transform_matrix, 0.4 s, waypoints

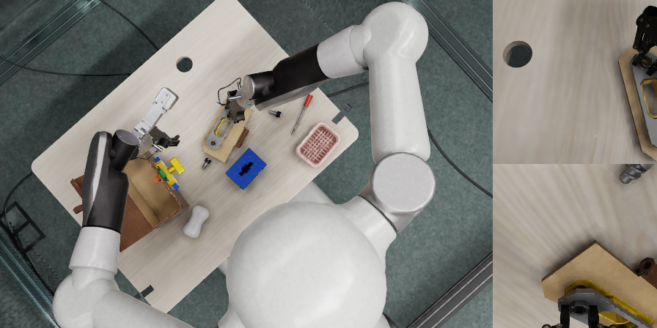R 391 -149 46, 16 31 -94, -89 45 0, 17. L 463 28 104, 6 -40 -92, -98 -19 1, 69. Camera 182 -22 1421, 5 -4 -100, -67 -74 0
right matrix: -0.426 -0.891 0.157 0.391 -0.837 0.454 0.307 -0.149 -0.345 -0.001 -0.939 0.046; gripper: 0.017
left matrix: 0.176 -0.982 0.062 0.463 -0.899 -0.186 -0.396 0.028 0.401 0.014 -0.916 0.104; gripper: 0.069

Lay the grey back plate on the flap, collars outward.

right matrix: -0.409 -0.900 0.151 0.388 -0.844 0.436 0.311 -0.151 -0.346 -0.001 -0.938 0.048; gripper: 0.000
left matrix: 0.174 -0.983 0.064 0.463 -0.900 -0.185 -0.395 0.028 0.400 0.011 -0.916 0.103
